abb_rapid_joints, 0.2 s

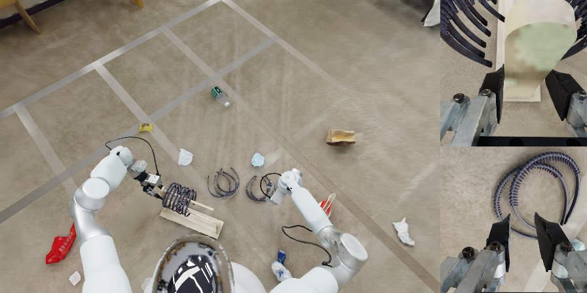R joints -19 45 -32 71 -50 32 -51, 511 -303 113, 16 11 -98, 50 85 18, 23. L joints -14 -60 101 -35 -62 -34 74, 456 232 164, -33 -56 -76, -93 34 16, 38. Camera 57 -30 1510, 45 0 -89, 3 -100 2
T_ROB_R: MoveAbsJ [-19.0,44.7,-31.6,70.7,-49.9,31.7,-50.6], vmax, fine, tool0;
T_ROB_R: g_MoveTo 22.7;
T_ROB_L: MoveAbsJ [-13.7,-59.8,101.1,-35.2,-61.8,-33.9,74.0], vmax, fine, tool0;
T_ROB_L: g_MoveTo 37.7;

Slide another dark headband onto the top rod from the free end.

T_ROB_R: MoveAbsJ [-17.9,46.1,-32.8,68.5,-52.1,33.9,-50.1], vmax, fine, tool0;
T_ROB_R: g_MoveTo 22.9;
T_ROB_L: g_MoveTo 0.0;
